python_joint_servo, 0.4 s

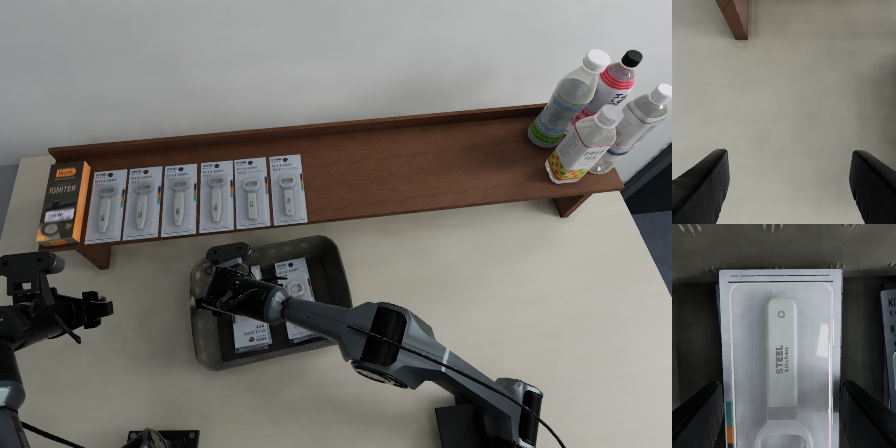R joints 63 142 -122 -13 68 63, 278 145 46, 25 2 -97, 8 -100 0, 67. L joints 37 66 -48 -15 56 36, 241 393 203, 44 1 -90, 2 -100 0, 66. Camera -3 9 902, 45 -7 -89, -11 -99 2
right.servo_j([1.099, 2.478, -2.137, -0.221, 1.192, 1.097])
right.gripper.move(0.067)
left.servo_j([0.652, 1.151, -0.846, -0.260, 0.980, 0.626])
left.gripper.move(0.066)

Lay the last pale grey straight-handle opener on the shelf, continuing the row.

right.servo_j([1.106, 2.415, -2.059, -0.241, 1.129, 1.116])
right.gripper.move(0.039)
left.gripper.move(0.067)
